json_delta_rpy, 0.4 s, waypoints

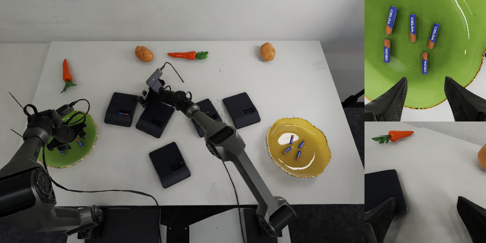R 534 167 22, 49 76 -42, 84 -55 -1, 93. L 277 400 67, 7 6 -100, 63 -77 0, 54. Camera 5 -5 857, 41 -1 -91, -1 -100 0

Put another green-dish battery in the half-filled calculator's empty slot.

{"right": {"position": {"x": 0.0, "y": -0.2, "z": -0.1}, "grip": 0.94}, "left": {"position": {"x": -0.2, "y": 1.3, "z": -12.7}, "rotation": {"roll": 0.6, "pitch": -0.1, "yaw": 0.1}, "grip": 0.31}}
